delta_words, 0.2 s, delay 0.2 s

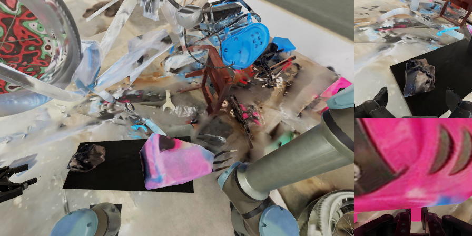R 741 585 396, 2 99 11, -99 0 10, 18. L -556 613 89, 54 64 54, 81 -22 -54, 88. Camera 759, 0 88 47, 100 0 0

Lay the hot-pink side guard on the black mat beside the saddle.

R left 4 up 2 near 6 ccw 1 close 18 L right 0 tipaway 0
